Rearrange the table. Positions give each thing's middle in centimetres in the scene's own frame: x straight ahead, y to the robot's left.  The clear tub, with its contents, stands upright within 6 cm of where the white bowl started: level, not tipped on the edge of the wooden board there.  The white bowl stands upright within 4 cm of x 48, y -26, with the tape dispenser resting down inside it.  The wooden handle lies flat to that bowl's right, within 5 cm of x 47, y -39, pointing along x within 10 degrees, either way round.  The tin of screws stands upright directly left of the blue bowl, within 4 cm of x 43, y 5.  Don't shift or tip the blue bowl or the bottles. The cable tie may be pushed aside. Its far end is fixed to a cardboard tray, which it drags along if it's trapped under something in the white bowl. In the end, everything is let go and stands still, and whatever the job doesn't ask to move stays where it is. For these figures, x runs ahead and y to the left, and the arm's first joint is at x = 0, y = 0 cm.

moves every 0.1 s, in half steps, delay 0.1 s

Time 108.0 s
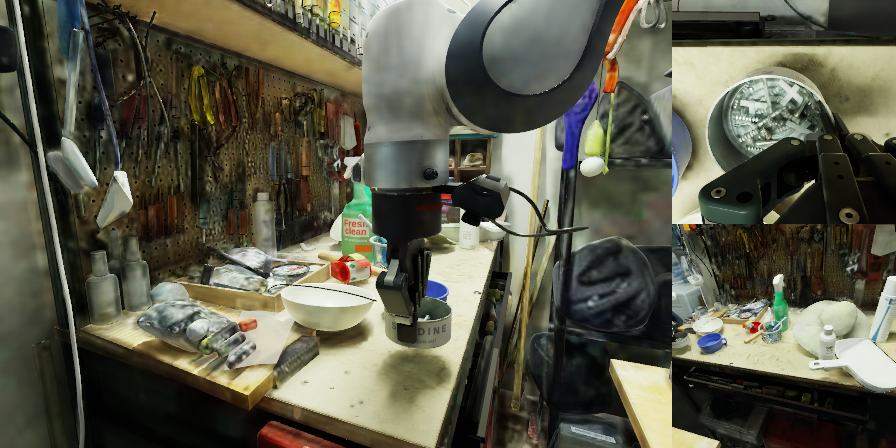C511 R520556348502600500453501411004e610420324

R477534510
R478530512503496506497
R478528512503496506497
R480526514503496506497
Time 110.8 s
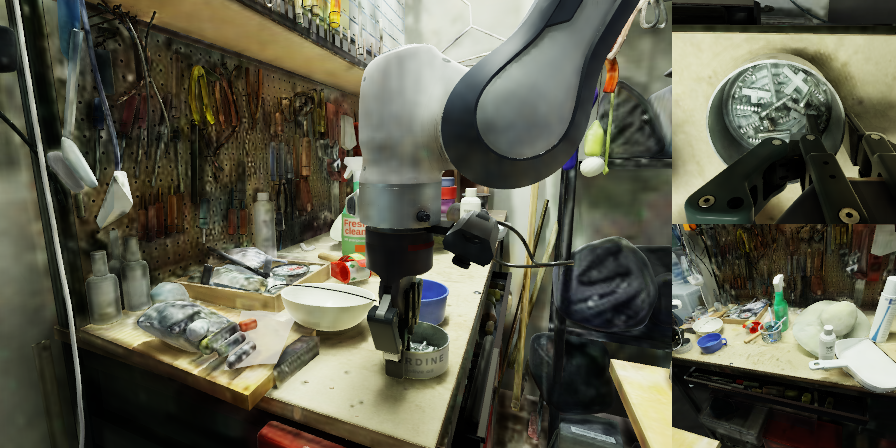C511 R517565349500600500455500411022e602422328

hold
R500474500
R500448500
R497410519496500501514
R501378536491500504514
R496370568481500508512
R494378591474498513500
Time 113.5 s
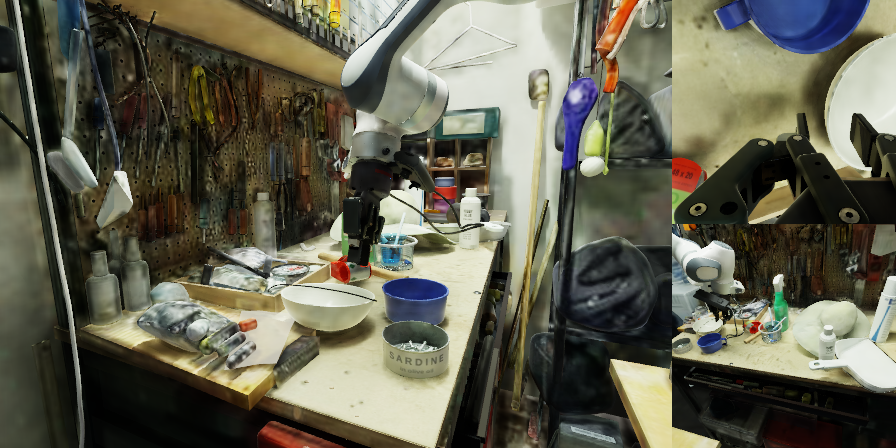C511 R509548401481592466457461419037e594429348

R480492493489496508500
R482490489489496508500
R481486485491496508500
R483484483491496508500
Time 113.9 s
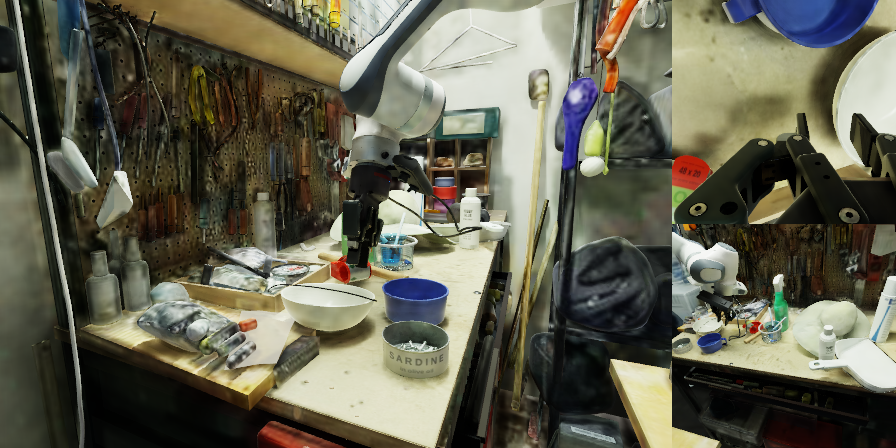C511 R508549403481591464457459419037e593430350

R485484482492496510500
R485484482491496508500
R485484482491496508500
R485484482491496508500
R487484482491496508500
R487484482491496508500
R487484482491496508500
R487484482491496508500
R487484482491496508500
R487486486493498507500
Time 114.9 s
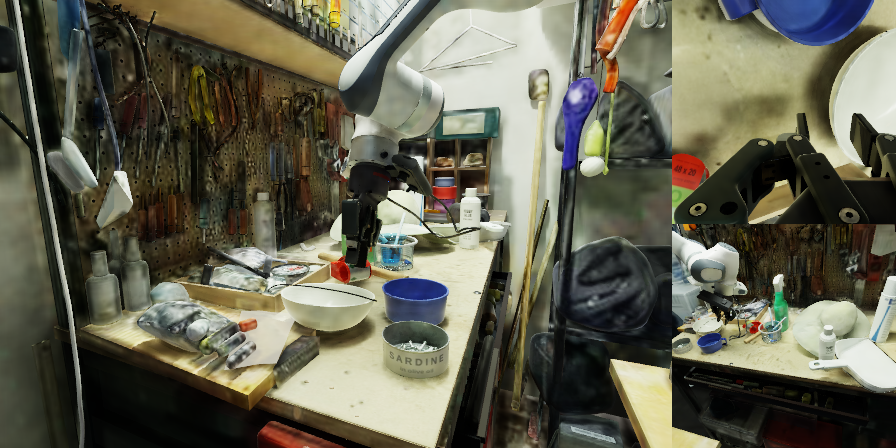C511 R508548402480591463459458419037e593431350

R492492491497498505500
R497496494
R499498496
R499498496
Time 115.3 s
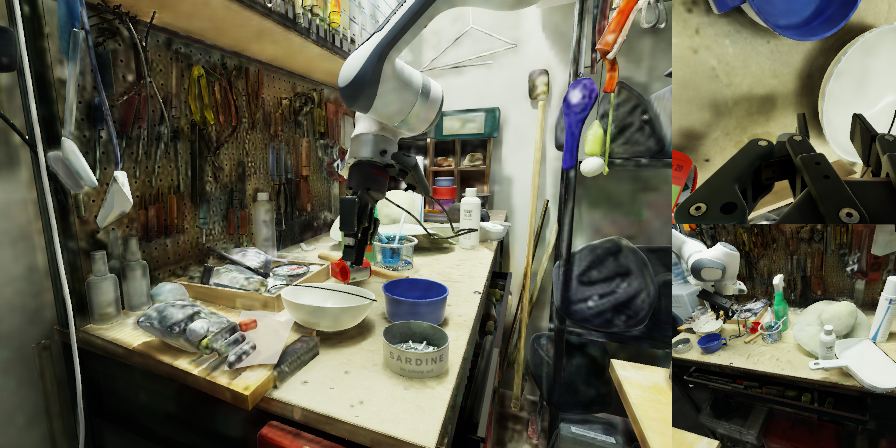C511 R506547401479590461460455420037e593431350

R499498496
R499498496
R499498496
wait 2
R494518489
R488538480498500500500
R483556475
R482570471
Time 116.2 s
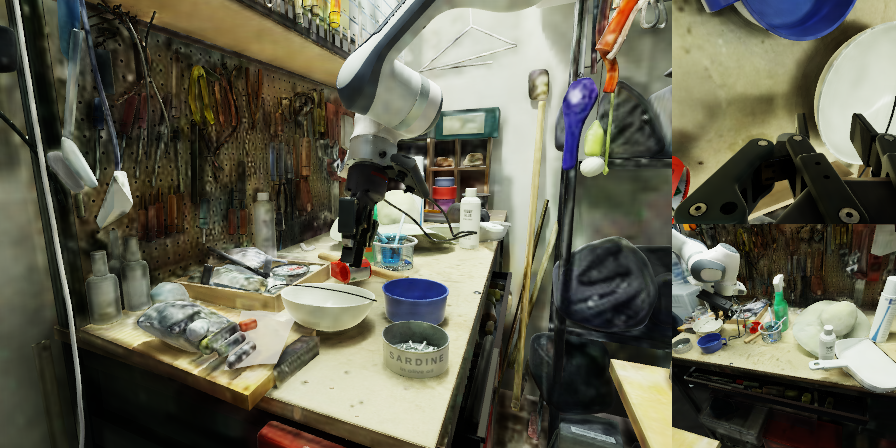C511 R505549400478589459461454420037e592431350

R484568477
R487558482
R490546488
R492538491
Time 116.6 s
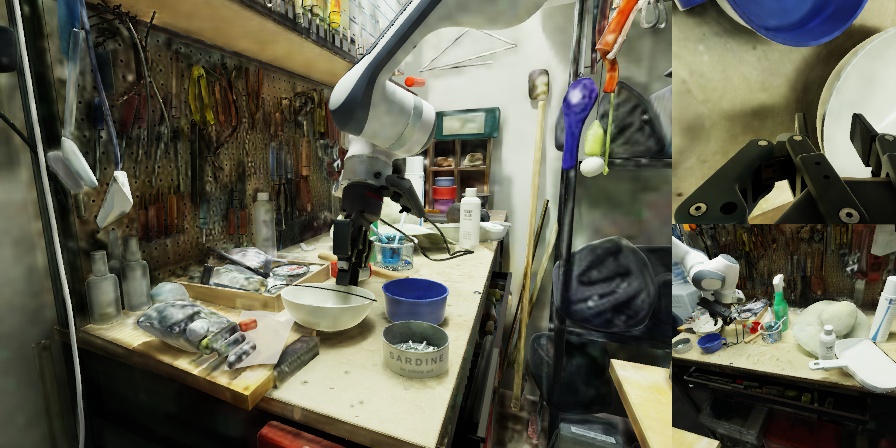C511 R503557396479588458461453421037e589434352

R495528495506502501464
R497520496506502501464
R498514498506502501466
R500512500504502501476
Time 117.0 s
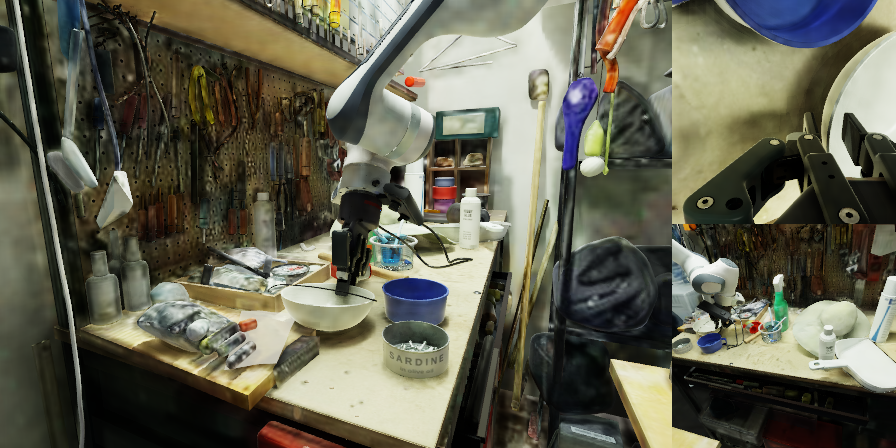C511 R503560395479588458461453421020e588435353

R500510500504502501485
R500510500504502499494
R500510500504502499495
R500510500504502499495
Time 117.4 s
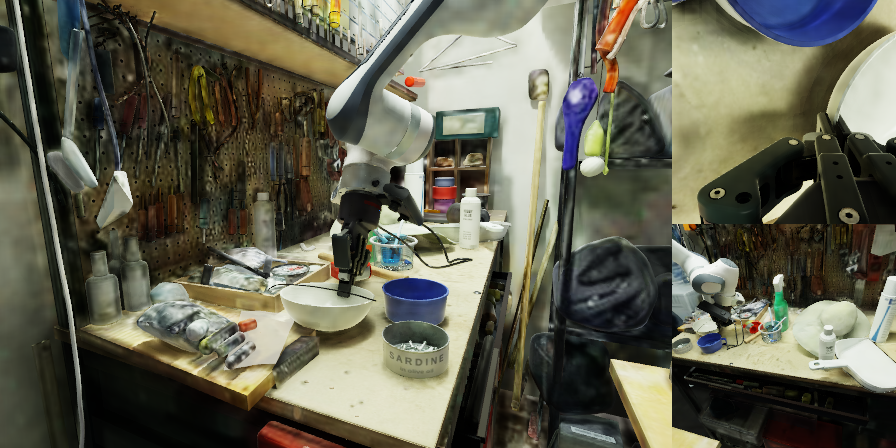C511 R502560395479588458461453421005e587435353

R500510500
R500510500
R500510500
R500510498
R502494500
R504476499
R507448503
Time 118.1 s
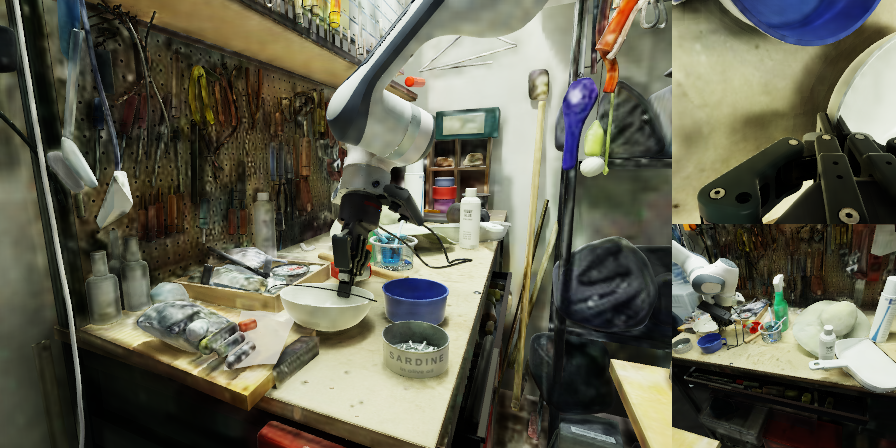C511 R502560395479589459461453421005e588434352

R511420504
R515406505
R521398502
R524418500
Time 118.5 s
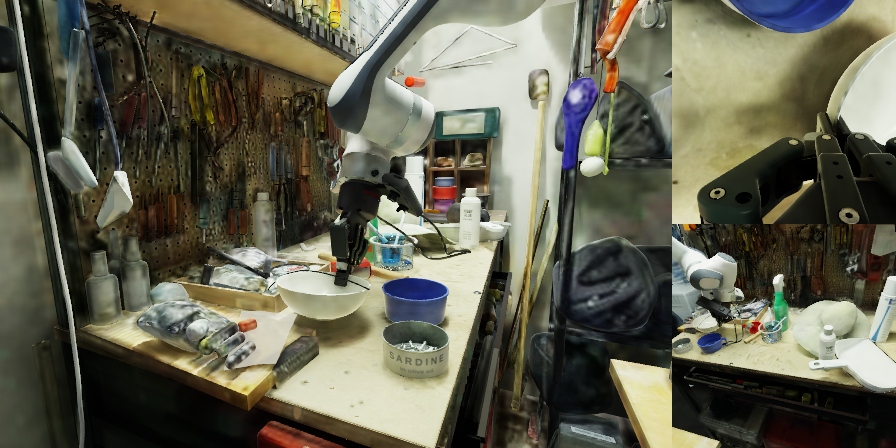C511 R501554396477589460461454420005e590433351

R524442500
R524464500
R524476500499500494495
R524480500499500494495
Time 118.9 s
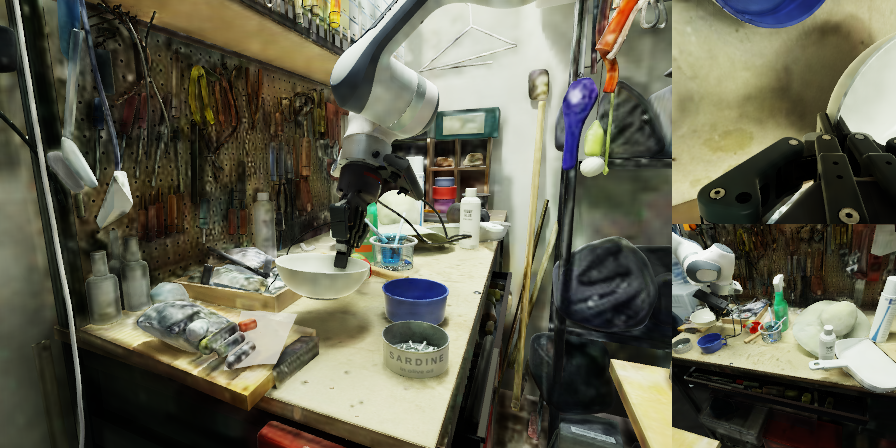C511 R501548396476589461461454420005e592430349

R522480500499498494495
R522478500
R520478500
R520478500
R520478500
R520478500
R520478500
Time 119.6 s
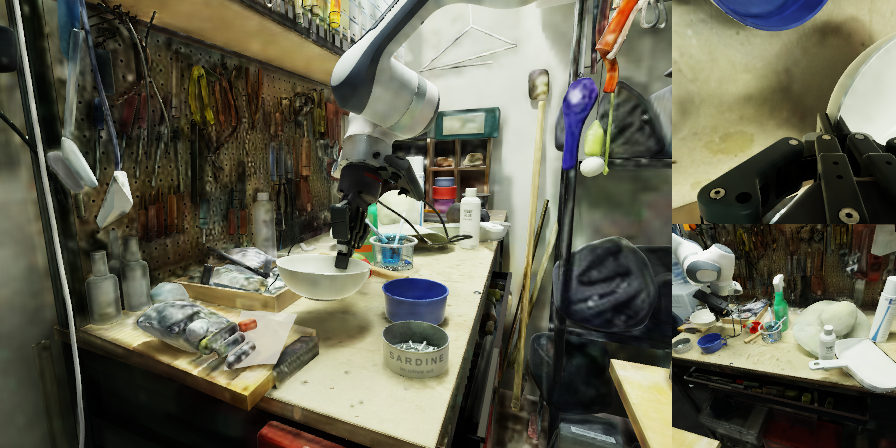C511 R502548396477589461461454420005e593430349

R518478501
R512480500
R506486501
R502494500
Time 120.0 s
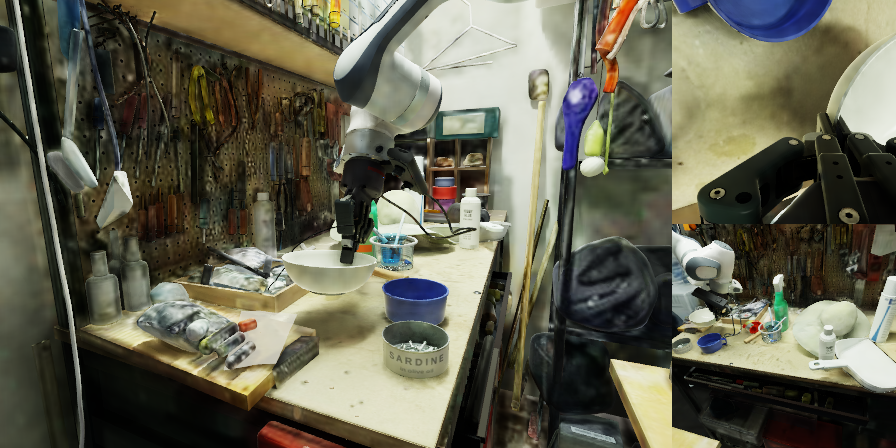C511 R504545396478589460461455420005e594430348

hold
R500504498
R500506498
R500506498
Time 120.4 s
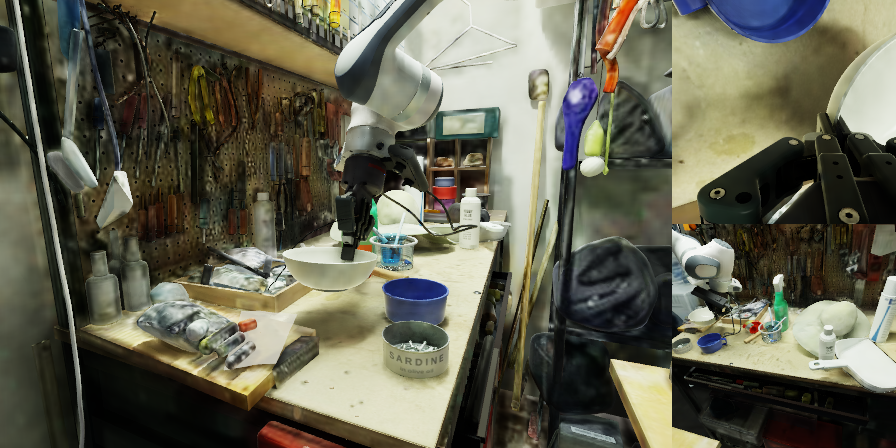C511 R504545396479589460461455420005e594429348

R500504500
R498504500
R498504500
R498504500
R498504500
R519498517
R538490532502500498495
R560484548
R572478558504500499495
R574476560
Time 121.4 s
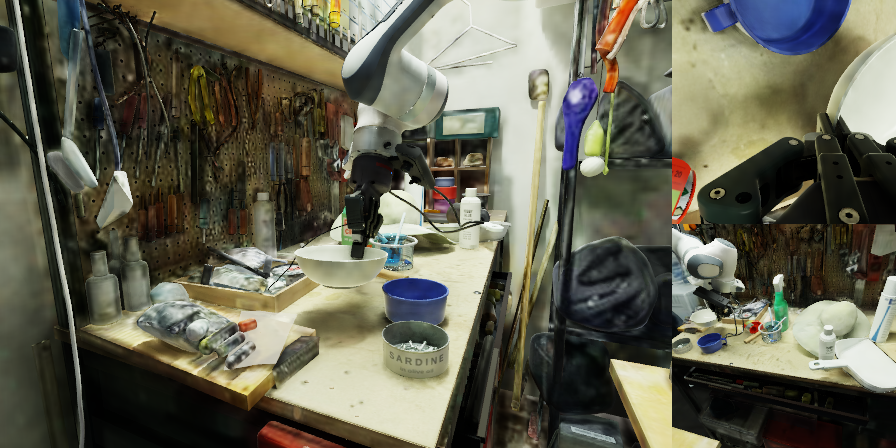C511 R510544401480590461458456420005e596429348

R554480541
R554486539504496501495
R558492540506496499495
R567494547506494499495
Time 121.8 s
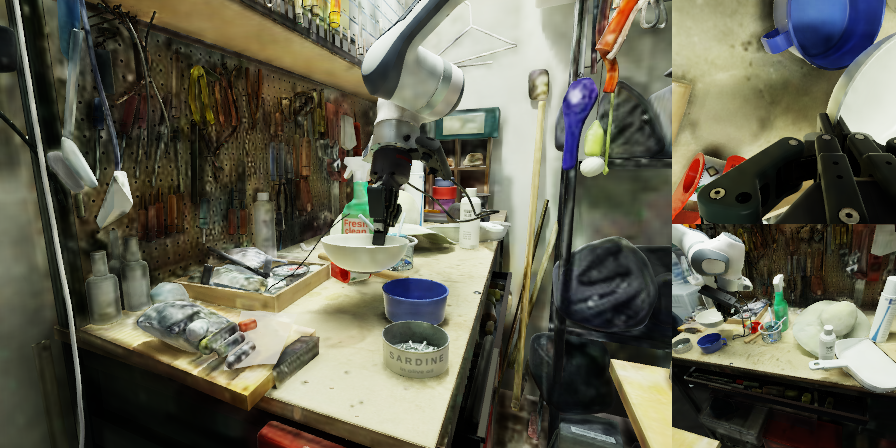C511 R520541410480591463457458420005e599428349

R553496535504494501495
R556496539504496501495
R559498542504496501495
R568498549504494501495
